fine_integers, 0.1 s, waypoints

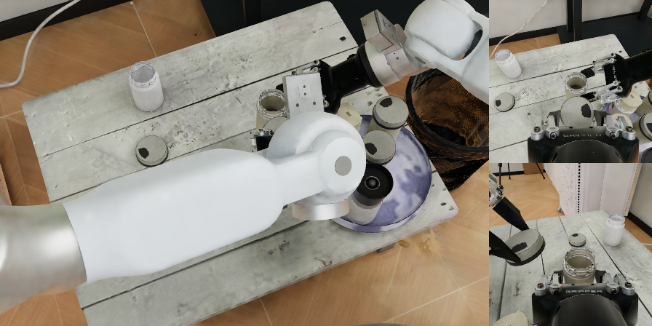R 592 -93 417, 23 79 -57, 96 -28 0, 51. L 515 -71 485, 56 -16 -81, -27 -96 0, 56. Camera 123 156 1265, 42 -18 -89, -39 -92 0
59165,-9259,41698,-19057,-14314,-9970,5054,51451,-7052,48454,28833,-3985,9331,5634

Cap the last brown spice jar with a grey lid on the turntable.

58894,-8851,41778,-19061,-14235,-10021,984,51634,-6953,48695,28842,-3947,9411,1572
